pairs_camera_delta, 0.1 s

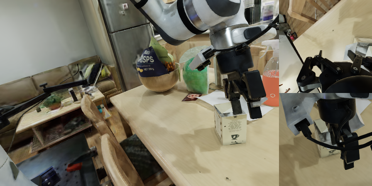R 265 58 401, 18 98 -4, 16 1 99, 88. Camera 416, -23 -89 -39

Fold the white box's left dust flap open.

position x=-2 y=-1 z=+2 rotation rx=+0.3 ry=-0.2 rz=+0.0
